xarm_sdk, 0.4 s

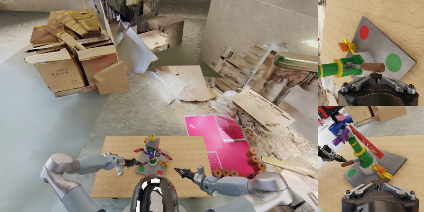R 394 -151 488, 52 67 -53, 52 -74 -42, 0. L 463 111 428, 27 -65 -71, -26 66 -71, 0. Camera -59 1 1676, 68 -3 -74, -1 -100 2
right.set_servo_cartesian([394.4, -151.4, 487.6, -141.5, -47.1, 4.4])
right.set_gripper_position(0)
left.set_servo_cartesian([463.4, 111.1, 428.2, -134.9, 0.8, -157.9])
left.set_gripper_position(0)

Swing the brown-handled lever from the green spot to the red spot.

right.set_servo_cartesian([394.3, -151.2, 487.5, -141.4, -47.0, 4.3])
left.set_servo_cartesian([426.1, 83.3, 428.1, -135.0, 0.3, -158.1])
